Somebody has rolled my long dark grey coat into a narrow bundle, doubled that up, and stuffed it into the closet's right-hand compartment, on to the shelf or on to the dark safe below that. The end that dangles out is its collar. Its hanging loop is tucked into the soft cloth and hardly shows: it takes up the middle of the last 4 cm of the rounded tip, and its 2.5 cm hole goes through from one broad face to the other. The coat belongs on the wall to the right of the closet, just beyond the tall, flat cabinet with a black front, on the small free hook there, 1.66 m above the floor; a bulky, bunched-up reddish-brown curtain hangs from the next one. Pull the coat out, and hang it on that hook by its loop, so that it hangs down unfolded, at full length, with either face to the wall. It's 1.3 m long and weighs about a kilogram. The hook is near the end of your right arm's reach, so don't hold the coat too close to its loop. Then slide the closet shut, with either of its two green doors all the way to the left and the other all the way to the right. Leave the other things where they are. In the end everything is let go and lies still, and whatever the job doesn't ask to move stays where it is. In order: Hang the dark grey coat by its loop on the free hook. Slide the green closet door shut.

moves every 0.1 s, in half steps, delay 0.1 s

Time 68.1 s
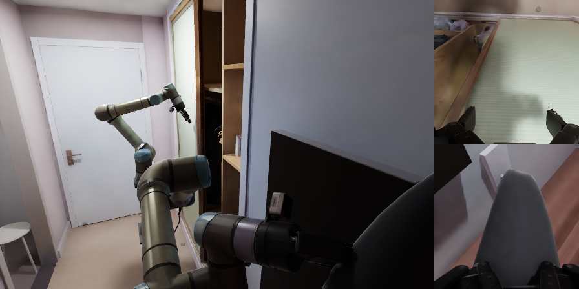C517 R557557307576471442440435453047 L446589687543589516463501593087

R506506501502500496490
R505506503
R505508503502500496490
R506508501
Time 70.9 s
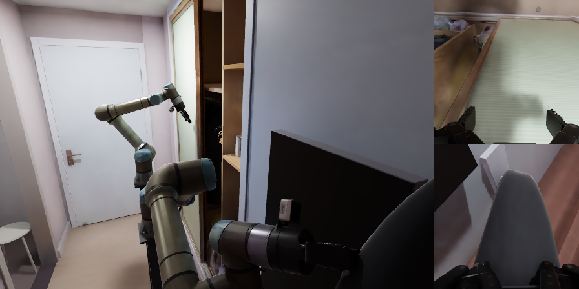C517 R562561309572465439432446451047 L446589687543589516463501593087

R506506501502500496490
R506506501
R506508501502500496490
R506506501
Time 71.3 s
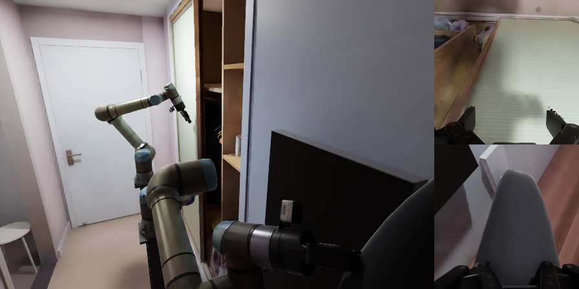C517 R563561310571464439431448450047 L446589687543589516463501593087

R505508503503500495490
R506508501
R506508501
R506508501504500497490
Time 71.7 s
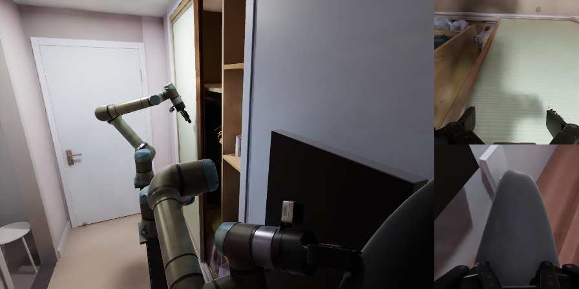C517 R564562310570463439430450450047 L446589687543589516463501593087

R506508501
R506508501504500496490
R506506501
R506506501
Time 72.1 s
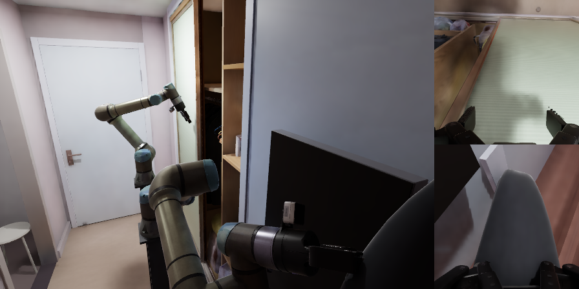C517 R565562310569463438429452449047 L446589687543589516463501593087

R504506500501500498490
R504506500
R506506501502500496490
R506506501
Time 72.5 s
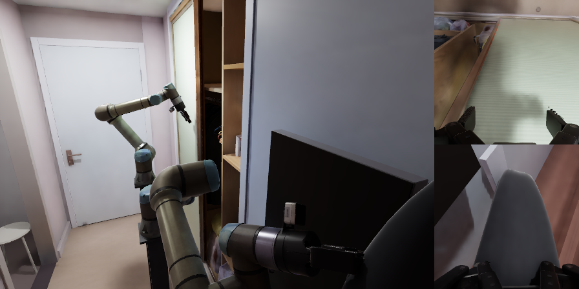C517 R565562311569462438428453449047 L446589687543589516463501593087

R506506501503500495490
R505506503
R506506501503500495490
R506506501
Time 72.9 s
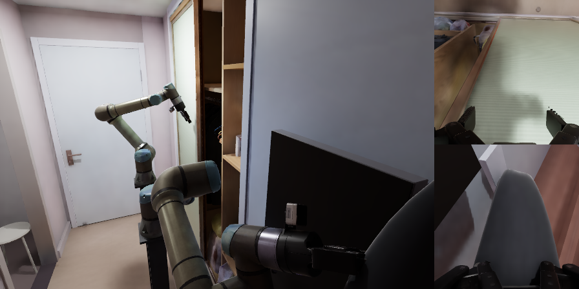C517 R566563311568461437427455449047 L446589687543589516463501593087

R506506501502500496490
R506506501502500496490
R506506501
R506506501504500497490
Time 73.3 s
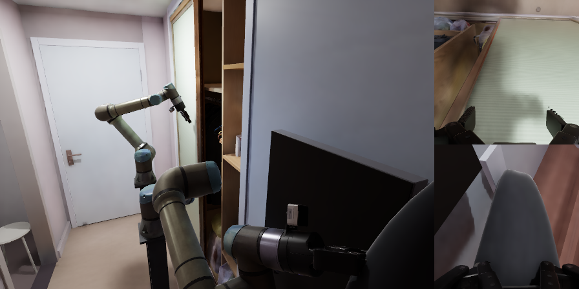C517 R567563311567460437426457448047 L446589687543589516463501593087

R505506503504500497490
R507508504
R505504503502500496490
R504506502
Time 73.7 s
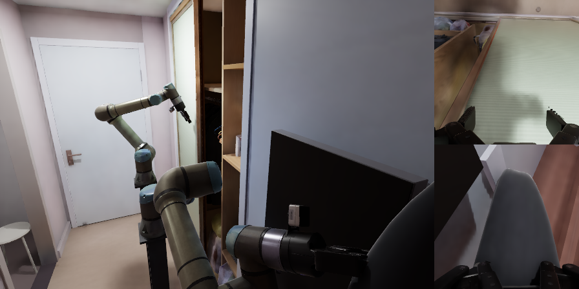C517 R567564312566460436425459448047 L446589687543589516463501593087

R503508499
R501508498
R501510498
R501508498
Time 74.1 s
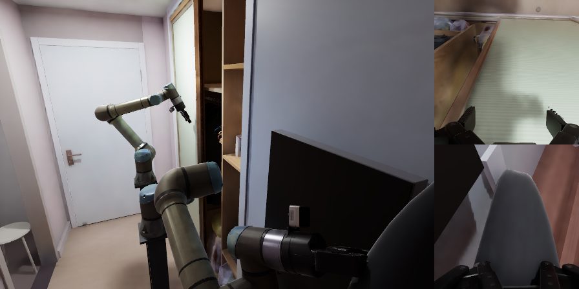C517 R568564312566460436425460448047 L446589687543589516463501593087

R501510498
R501512498
R501514498
R501512498
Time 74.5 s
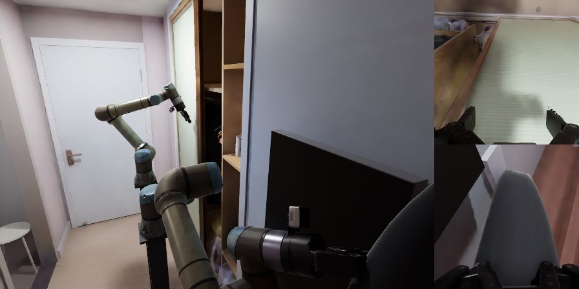C517 R568565312566459437425459448047 L446589687543589516463501593087

R502512496
R502512496
R502512496
R501510498
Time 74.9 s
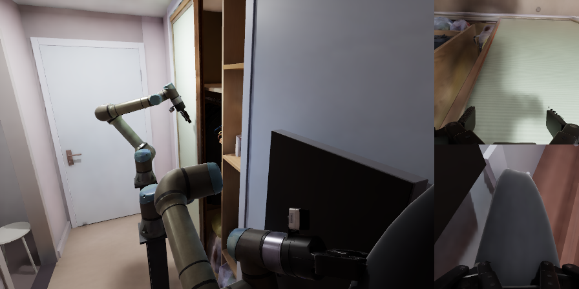C517 R568566312566460436425460448047 L446589687543589516463501593087

R501510498
R500510500
R501510498
R501508498
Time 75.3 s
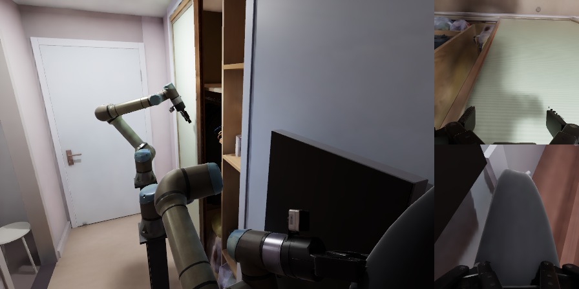C517 R568566312566459437425460448047 L446589687543589516463501593087

R500500500
hold
hold
hold
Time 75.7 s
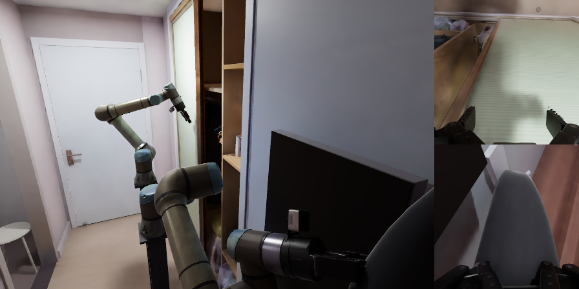C517 R568567312566460436425460448047 L446589687543589516463501593087

hold
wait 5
R500500500498500499540 L500500500500500500462
R500500500498500499540 L500500500500500500462
R500500500498500499540 L500500500500500500463
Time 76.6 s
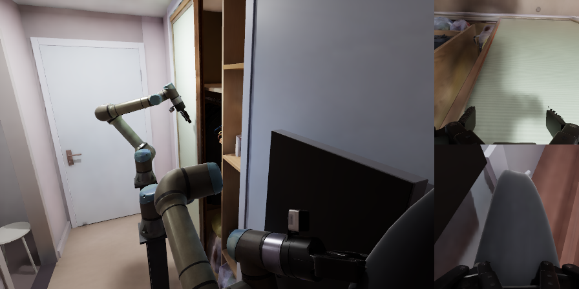C517 R568566312566459436425460448051 L446589687543589516463501593079

R501506498502500501533 L500500500500500500479
R503508499502500501520
R503506499502500501507
hold
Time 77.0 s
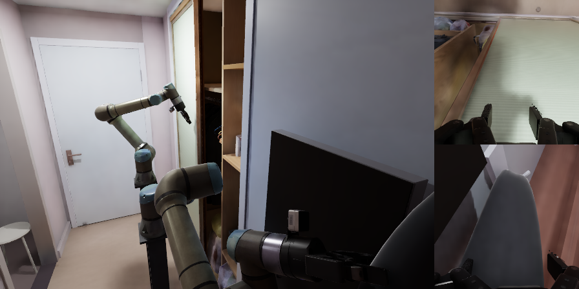C517 R568567312566460436425460448087 L446589687543589516463501593050

hold
hold
hold
hold
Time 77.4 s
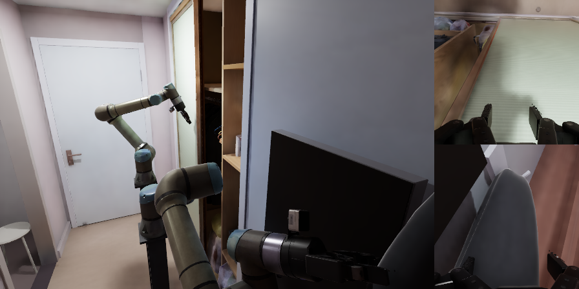C517 R568567312566460436425460448087 L446589687543589516463501593050

hold
hold
R492494507 L500500500500500500488
R484486514 L500500500500500500488
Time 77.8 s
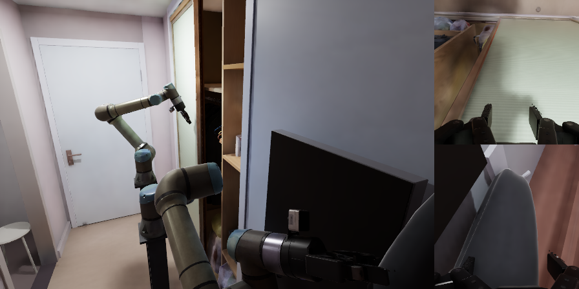C517 R568567312566460436425460448087 L446589687543589516463501593050

R479482521 L500500500500500500488
R480482517
R480484517 L500500500500500500487
R480482517 L500500500500500500487
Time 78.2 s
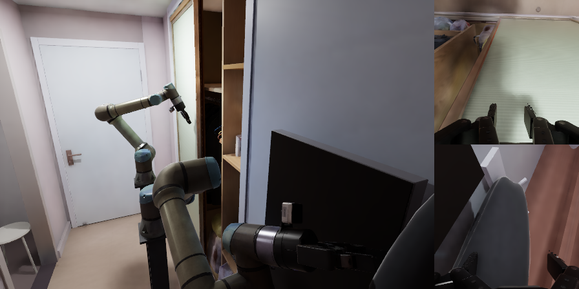C517 R565564315566460436425460448087 L446589687543589516463501593038

R478482518 L500500500500500500488
R479482519
R477482520
R484486514
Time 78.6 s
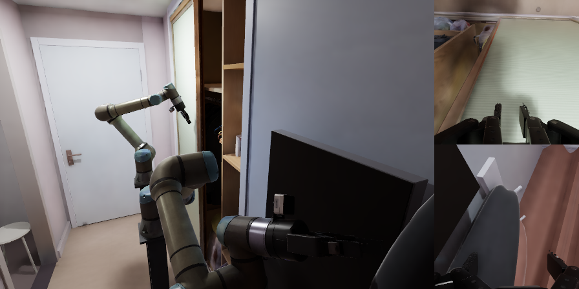C517 R561561319566460436425460448087 L446589687543589516463501593025

R484486514 L500500500500500500487
R483486516 L500500500500500500487
R479482521 L500500500500500500487
R479482519
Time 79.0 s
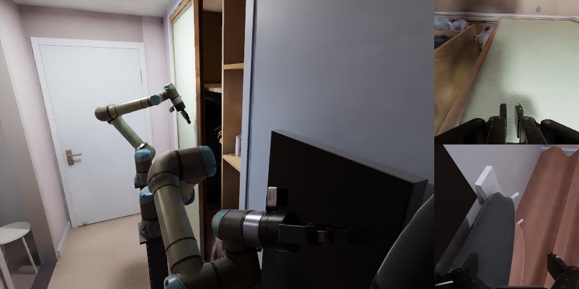C517 R558558321566460436425460448087 L446589687543589516463501593012

R480484517
R481486515
R485488513
R487488512 L500500500500500500488
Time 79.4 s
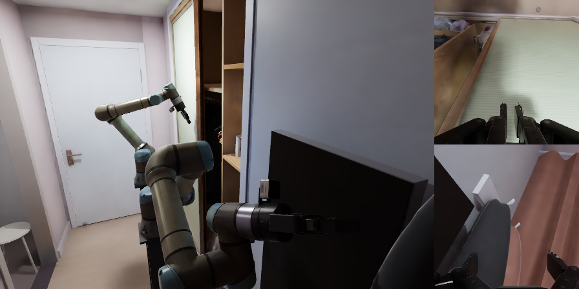C517 R555555324566460436425460448087 L446589687543589516463501593012

R487488512 L500500500500500500488
R487490512 L500500500500500500488
R488492510
R491492509
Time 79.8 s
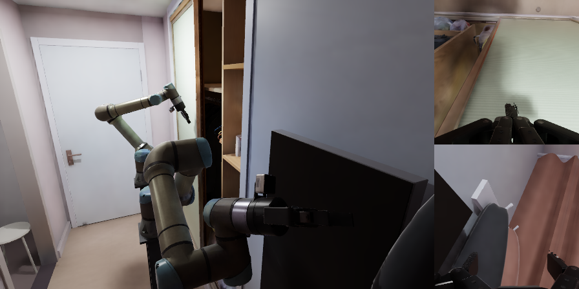C517 R553553326566460436425460448087 L446589687543589516463501593000

R491492509
R492494507
R492494507
R493494505
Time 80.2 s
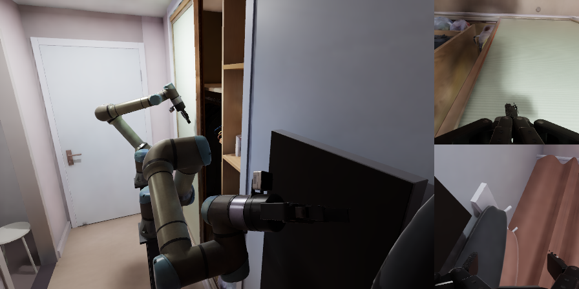C517 R551552328566460436425460448087 L446589687543589516463501593000

R493494505
R494496504
R494498504
R496498504
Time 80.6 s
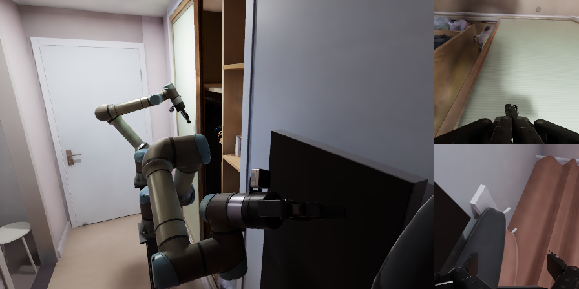C517 R550551328566460436425460448087 L446589687543589516463501593000

R496498504
R496496504
R496496504
R494496504
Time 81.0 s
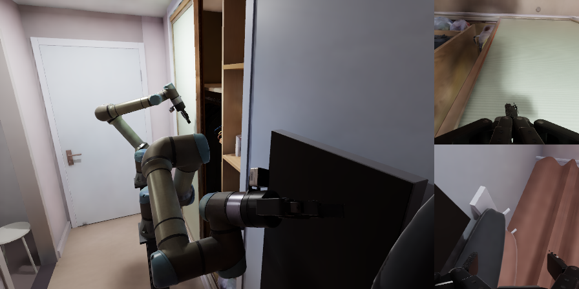C517 R550551329566460436425460448087 L446589687543589516463501593000

R496496504
R496496504
R496498504
R496498504
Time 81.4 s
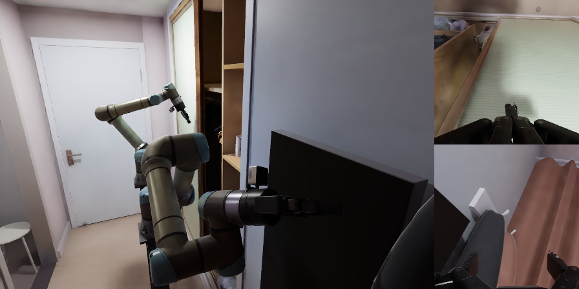C517 R549550330566460436425460448087 L446589687543589516463501593000

R494498504
R496498503
hold
hold
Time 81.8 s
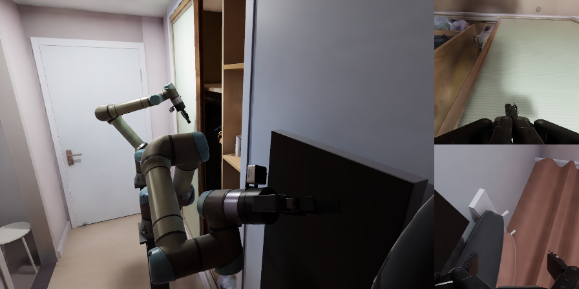C517 R549550330566460436425460448087 L446589687543589516463501593000

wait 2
L506500496502502496500
L526502484507510486500
L545502469513518470500
L556502454515522461500
L552498450514522458500
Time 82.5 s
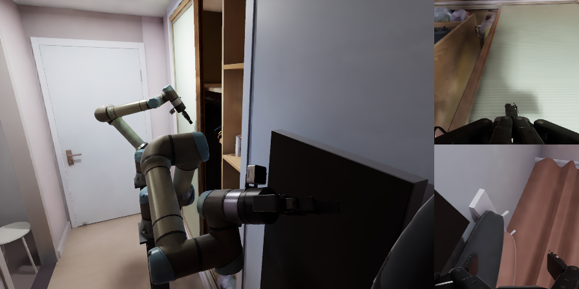C517 R548550330566460436425460448087 L451589683555582517469500595000

L542498452510520462500
L524496465507514472500
L511498483503506486500
L502498496
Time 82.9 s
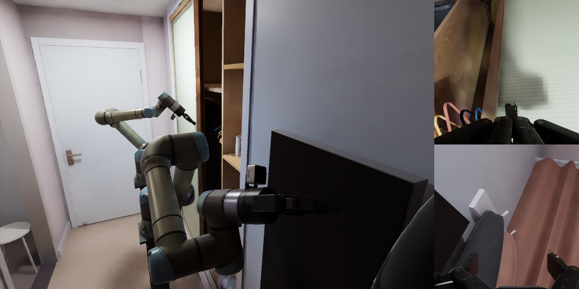C517 R548550330566460436425460448087 L458588675572567515480500598000

hold
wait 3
L502502501
hold
hold
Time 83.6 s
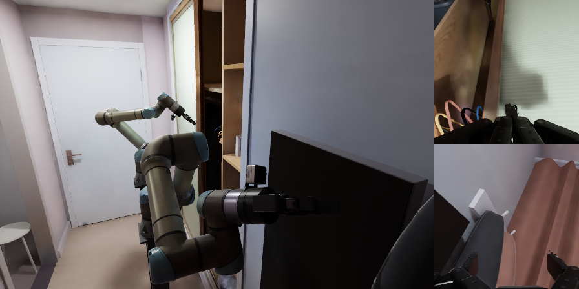C517 R548550330566460436425460448087 L459588675573567515480500598000

L502500501
hold
hold
L502498501
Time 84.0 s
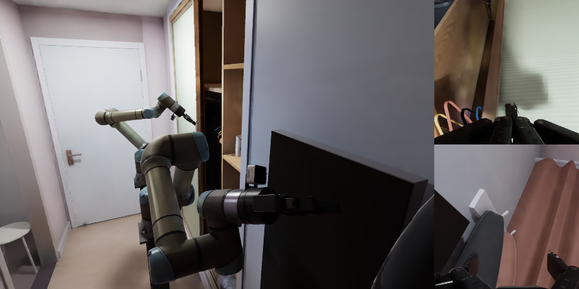C517 R548550330566460436425460448087 L459588675573567515480500598000

L502498501
L504498500
hold
hold
L502500501
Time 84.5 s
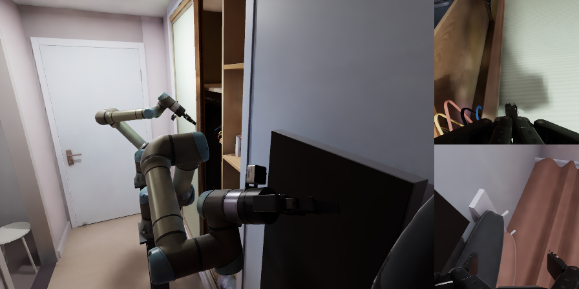C517 R548550330566460436425460448087 L459588675573567515480500598000

hold
L504500502
hold
hold
L502500501
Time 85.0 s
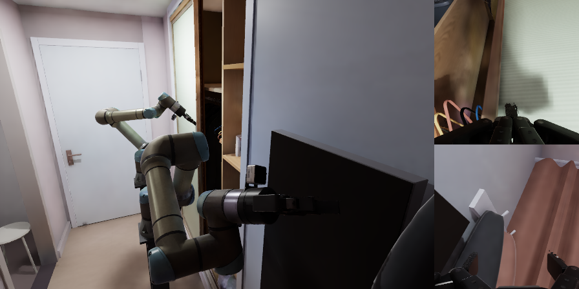C517 R548550330566460436425460448087 L460588676573567515480500598000

hold
L504500502
hold
hold
